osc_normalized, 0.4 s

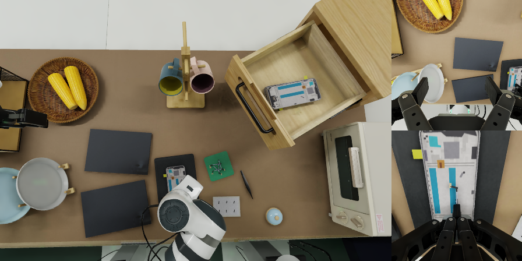R 348 62 26, -3 0 -100, 9 -100 0, 1. L 571 412 355, 3 0 -100, 0 -100 0, 88. Camera 468 28 873, 16 -4 -99, -2 -100 3

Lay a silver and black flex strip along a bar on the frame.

[-0.002, 0.001, 0.000, -0.001, 0.003, -0.004, 1.00, 0.000, 0.000, 0.000, 0.000, 0.000, 0.000, -1.00]
